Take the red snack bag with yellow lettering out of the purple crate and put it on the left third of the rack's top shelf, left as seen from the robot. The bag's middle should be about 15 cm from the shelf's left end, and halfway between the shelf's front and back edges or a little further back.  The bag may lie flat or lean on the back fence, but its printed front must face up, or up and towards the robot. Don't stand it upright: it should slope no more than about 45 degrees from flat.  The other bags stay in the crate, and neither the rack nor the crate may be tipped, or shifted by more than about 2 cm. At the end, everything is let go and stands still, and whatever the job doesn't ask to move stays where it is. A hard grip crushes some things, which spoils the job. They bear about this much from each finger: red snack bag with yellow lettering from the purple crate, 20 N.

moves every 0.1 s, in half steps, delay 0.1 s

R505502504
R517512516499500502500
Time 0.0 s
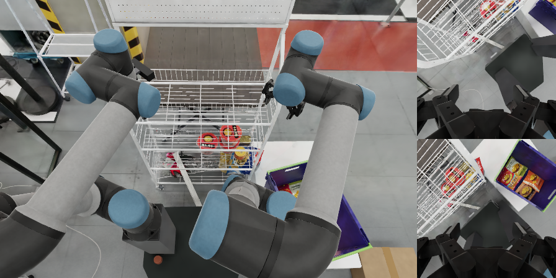C561 R568682382499600501573501431085 L443683381500600498574499433085

R538524533498498504500
R565544554496496505500
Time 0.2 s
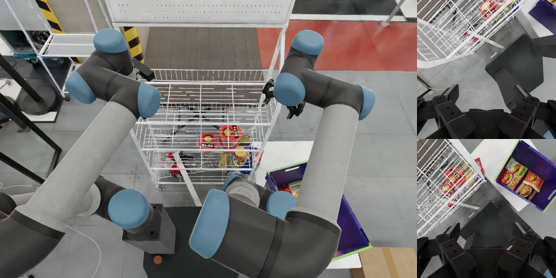C561 R569682382499600501573501432085 L443683381500600498574499433085

R596566573494496508500
R628590590494494513500
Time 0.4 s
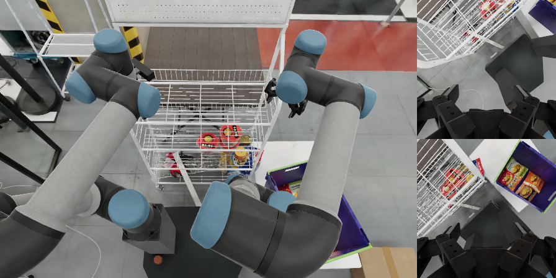C561 R572684385498600500573501432085 L443683381500600498574499433085

R662618599493494515500
R693646597494492517500
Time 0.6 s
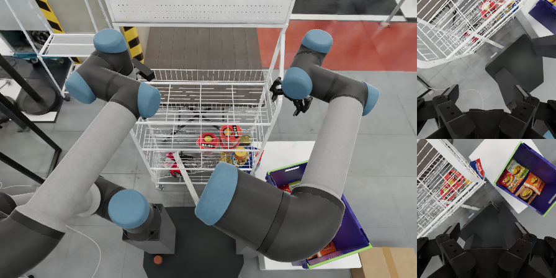C561 R579689390496600499574502433085 L443683381500600498574499433085

R658622573496494514500
R678646562497492516500
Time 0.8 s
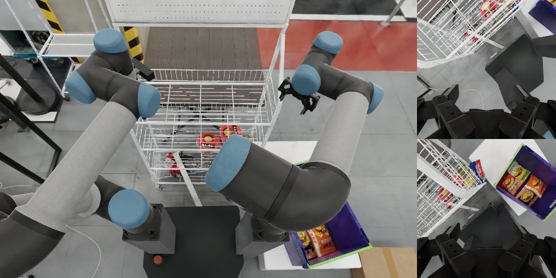C561 R590697397493600497575504434085 L443683381500600498574499433085

R698672549498492519500
R660642534499494517500
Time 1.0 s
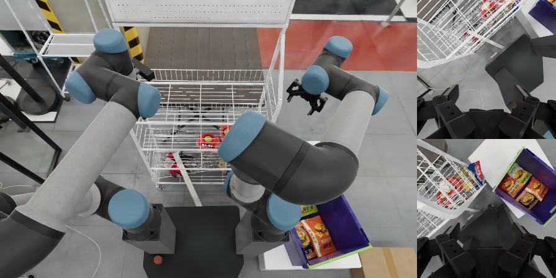C561 R600705401490599497576505435085 L443683381500600498574499433085

R687678520500494520500
R706712498503494521500
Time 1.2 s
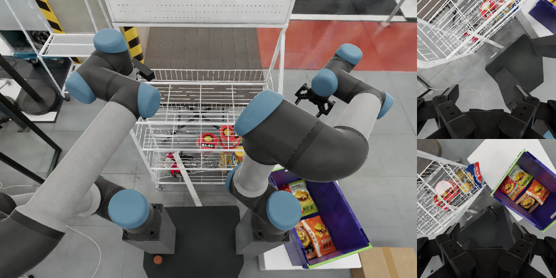C561 R611714403486599496576508436085 L443683381500600498574499433085

R666676493503494517500
R683712470506494520500
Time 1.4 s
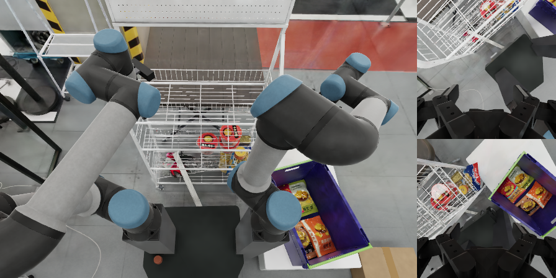C561 R623725404483598496577511437085 L443683381500600498574499433085

R632660471506496516500
R650702446509496519500
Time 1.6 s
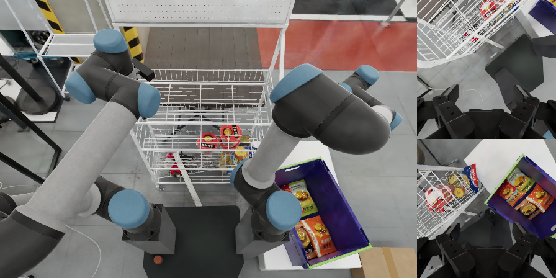C561 R633737403479598497577515438085 L443683381500600498574499433085

R659742417512494521500
R628704427510496518500
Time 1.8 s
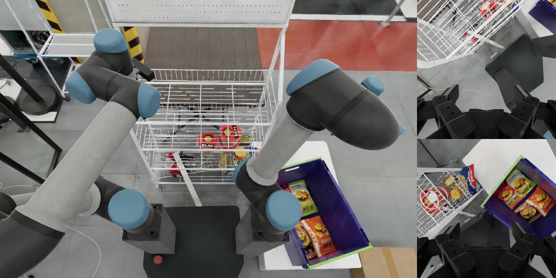C561 R642748401475597498577518439085 L443683381500600498574499433085

R630740399513496519500
R588678419511498514500
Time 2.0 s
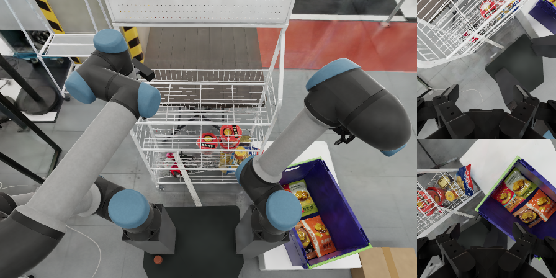C561 R651761396472596500577523440085 L443683381500600498574499433085

R586714394515496516500
R577744370519496515500
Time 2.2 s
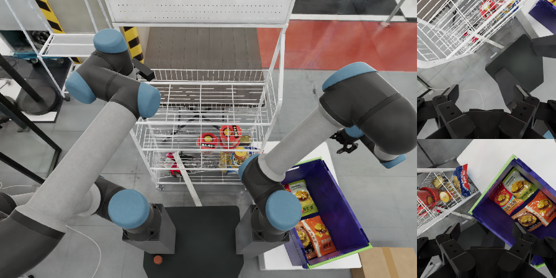C561 R658774391468595502577527442085 L443683381500600498574499433085

R557702390516498514500
R544728371520498514500
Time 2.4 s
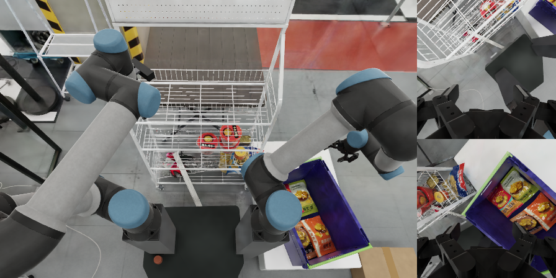C561 R663786384466594505576531443085 L443683381500600498574499433085

R522738361522498514500
R510690388519498511500
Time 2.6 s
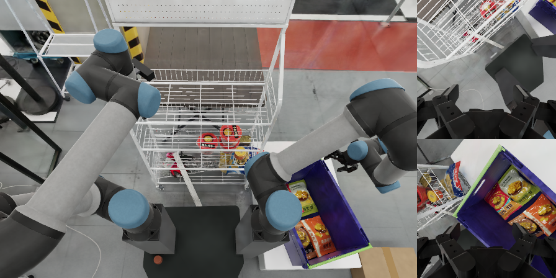C561 R666800377463593509576535445085 L443683381500600498574499433085

R492702379521500512500
R473704377522500510500
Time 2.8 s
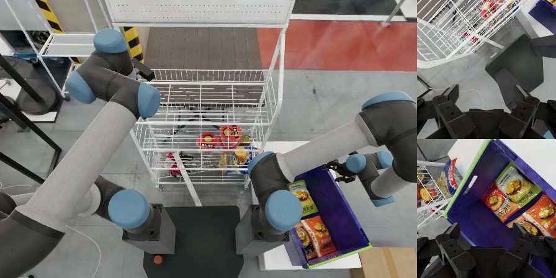C561 R668813369461591512575540447085 L443683381500600498574499433085

R456710376524500509500
R441706380525500507500
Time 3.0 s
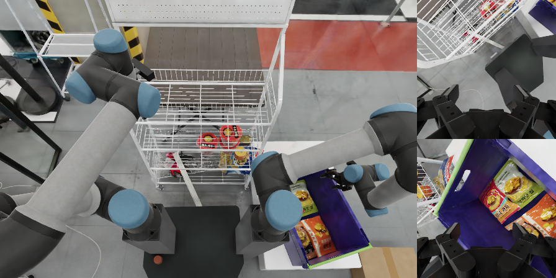C561 R667824362459590516574543449085 L443683381500600498574499433085

R431686396525502507500
R429658415522502504500
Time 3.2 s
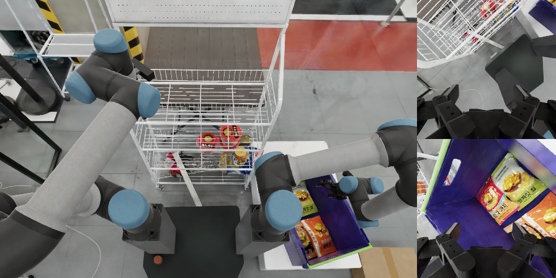C561 R664837354458588521573547451085 L443683381500600498574499433085

R435626435518502504500
R448590454514502502500
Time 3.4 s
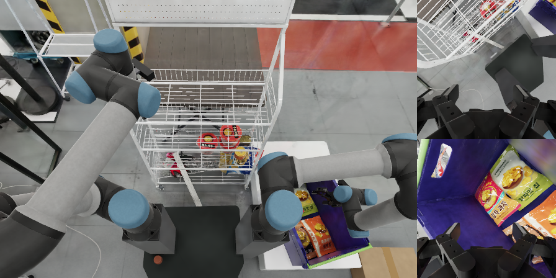C561 R660847349457587525573550453085 L443683381500600498574499433085

R462556472510500502500
R476532485
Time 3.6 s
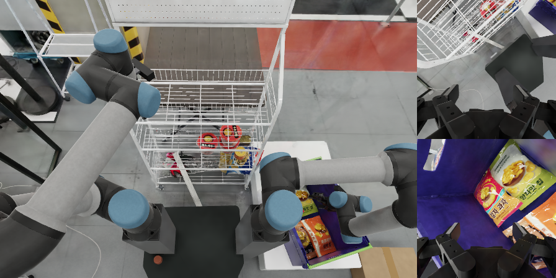C561 R657853346457586528572552454085 L443683381500600498574499433085

R484518492
R488510497
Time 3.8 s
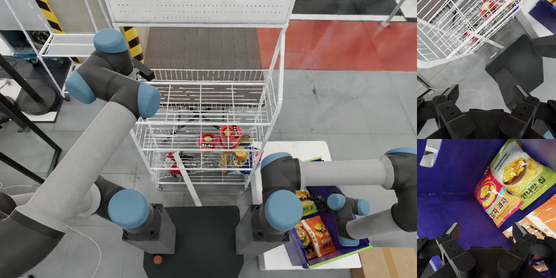C561 R656855344456585529572552455085 L443683381500600498574499433085

R492506498
R494504499
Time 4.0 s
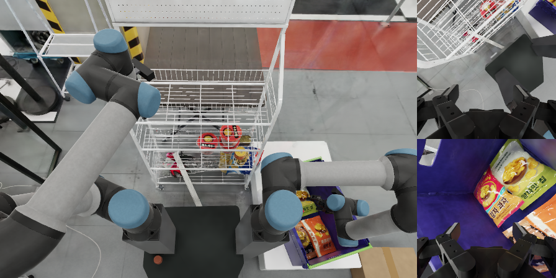C561 R656856344456585530572553456085 L443683381500600498574499433085

R494502499
R496500500
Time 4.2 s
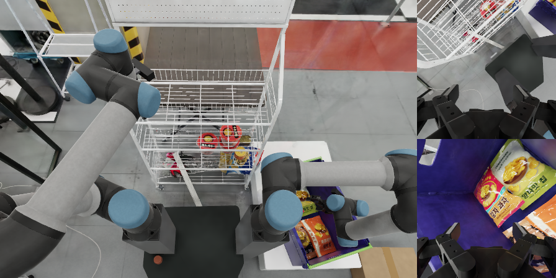C561 R655856344456585530572553456085 L443683381500600498574499433085

hold
hold
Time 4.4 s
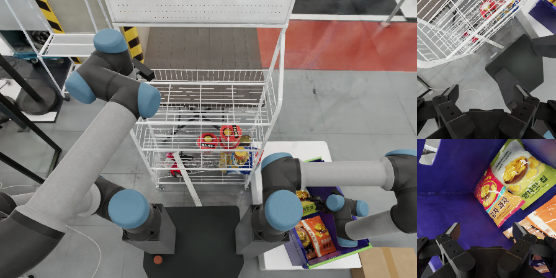C561 R655856344456585530572553456085 L443683381500600498574499433085

hold
R502522501
R504578502504500506500
R500650504506500511500
R490712507510500516500
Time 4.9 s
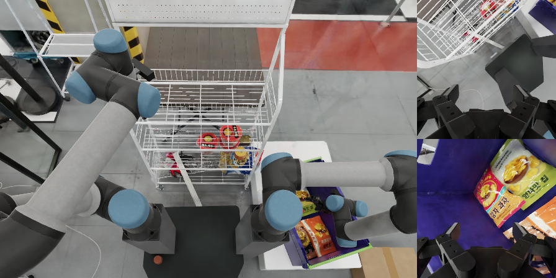C561 R655859344455584530572554456085 L443683381500600498574499433085

R477738507511500518500
R470712508510500516500
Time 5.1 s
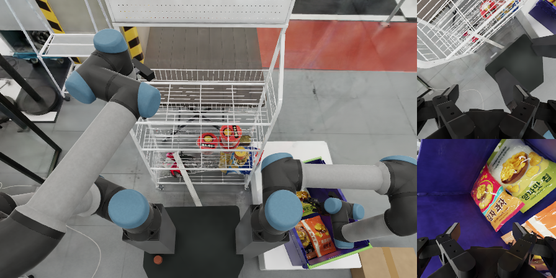C561 R655871345453582532570557457085 L443683381500600498574499433085

R473652505508500512500
R480594504506500507500
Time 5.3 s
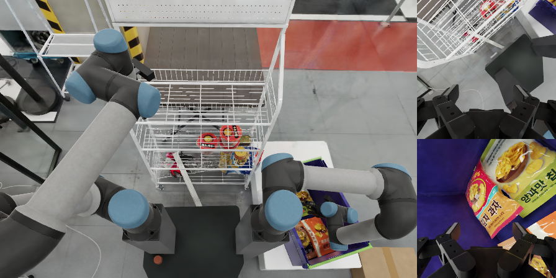C561 R653884345450580534568560458085 L443683381500600498574499433085

R490550502
R497524501
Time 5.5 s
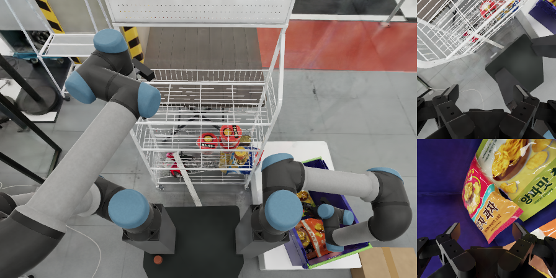C561 R652891345448578535567562459085 L443683381500600498574499433085

R500510500
R500504500
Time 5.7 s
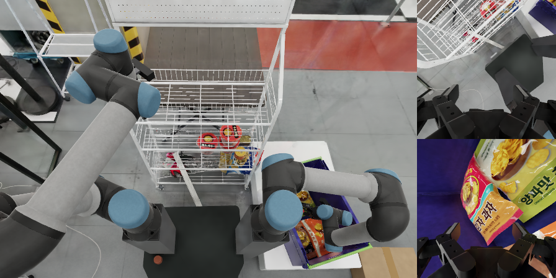C561 R651893345448578535566563459085 L443683381500600498574499433085

hold
hold
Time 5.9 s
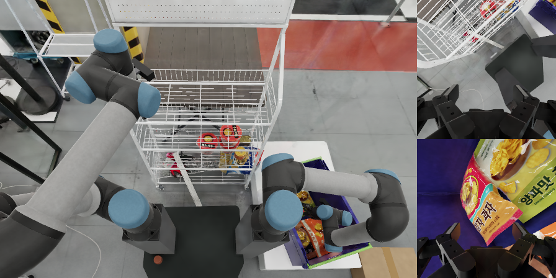C561 R651893345448578535566563460085 L443683381500600498574499433085

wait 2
R500510500500500500491
R497522501500502500491
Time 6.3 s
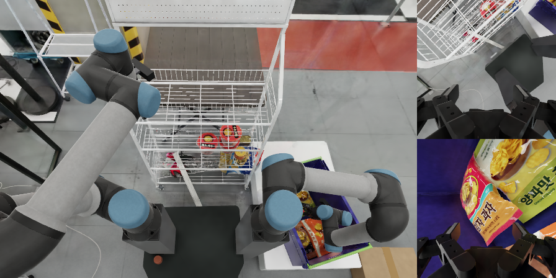C561 R651894345448578535566563460085 L443683381500600498574499433085

R497534501500502500491
R496540500
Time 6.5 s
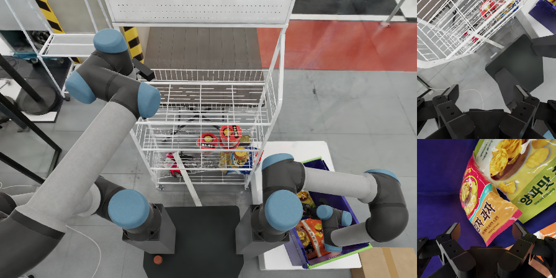C561 R651895345448578535566563459082 L443683381500600498574499433085

R495544502
R492546503
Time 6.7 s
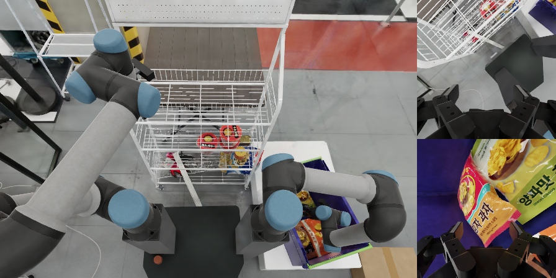C561 R651897345448578536566563459076 L443683381500600498574499433085

R492540503
R491540505
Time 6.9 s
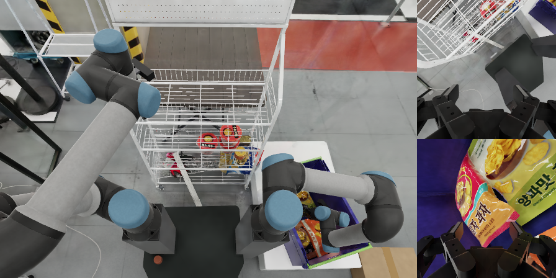C561 R650900346448578536566563459076 L443683381500600498574499433085

R491538505
R490538507
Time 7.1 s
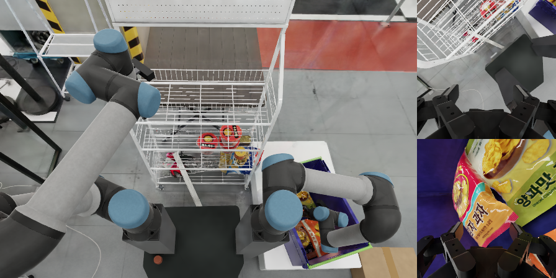C561 R650902346448578536566563459076 L443683381500600498574499433085

R488538508
R486536511
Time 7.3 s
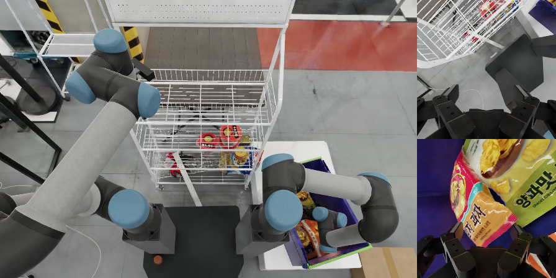C561 R650904346448578536566563459076 L443683381500600498574499433085

R484536510
R483530512
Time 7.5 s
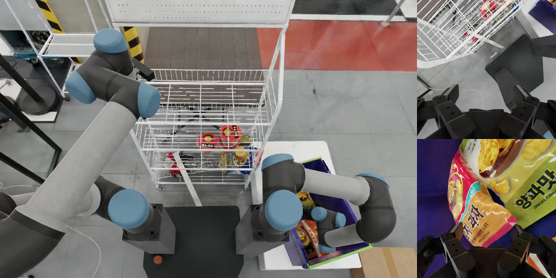C561 R649906346448578536566563459076 L443683381500600498574499433085

R483524514
R480516515
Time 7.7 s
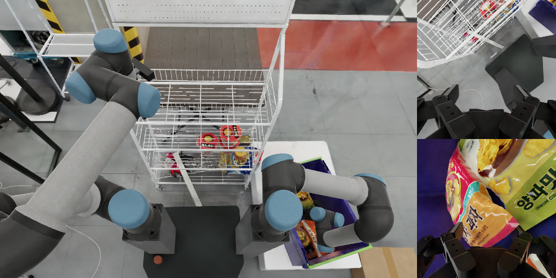C561 R648908347448578536566563459076 L443683381500600498574499433085

R480508515
R483496512
